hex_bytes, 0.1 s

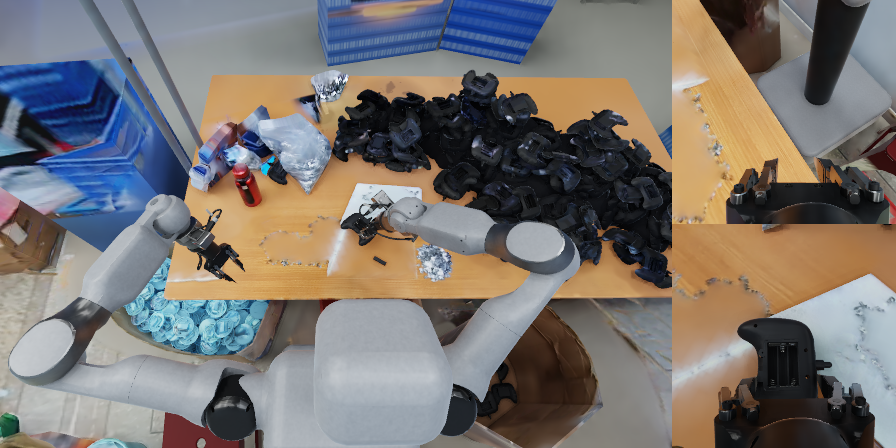R 126 1089 535, -29 91 29, 71 0 70, 67. L -276 1004 330, 40 88 -24, -51 0 -86, 40. Camera 1147, 2 89 45, 100 -2 0

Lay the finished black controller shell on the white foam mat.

801917812809801809B518008008008008008008A6
